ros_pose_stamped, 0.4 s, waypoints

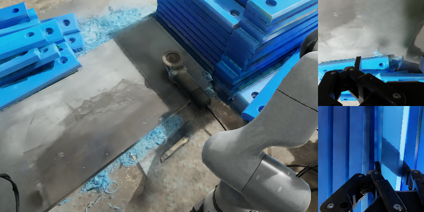R 201 -766 108, 94 28 -17, 17 5 99, 34. L 343 316 365, 46 -1 -89, 3 100 1, 88. Camera -86 37 937, 48 -29 -83, -52 -86 0
right_pose: {position: {x: 0.2007, y: -0.7657, z: 0.1083}, orientation: {x: 0.457, y: 0.614, z: 0.517, w: 0.383}}
right_gripper: {position: 0.0345}
left_pose: {position: {x: 0.3431, y: 0.3156, z: 0.3653}, orientation: {x: 0.015, y: 0.971, z: 0.001, w: 0.239}}
left_gripper: {position: 0.0876}

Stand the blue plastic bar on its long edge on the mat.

right_pose: {position: {x: 0.1986, y: -0.7642, z: 0.1276}, orientation: {x: 0.463, y: 0.623, z: 0.506, w: 0.376}}
right_gripper: {position: 0.0003}
